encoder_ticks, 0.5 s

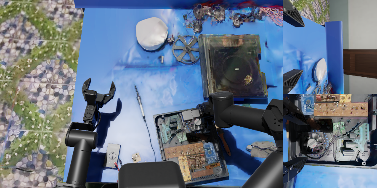R joints -95 -46 136 -100 -28 30 35, 415 -268 77, 0 1 -100, 98 21 0, 90. L joints -2 12 -6 -90 9 11 -3, 595 226 170, 96 -13 -24, -14 -99 -2, 108. Camera 72 9 1351, 35 2 -94, 2 -100 -1
962,1525,3595,914,1730,2385,2448,90,2024,2184,1978,1020,2152,2175,2019,108

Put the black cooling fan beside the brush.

1020,1558,3582,966,1726,2374,2421,90,2024,2184,1978,1020,2152,2175,2019,108
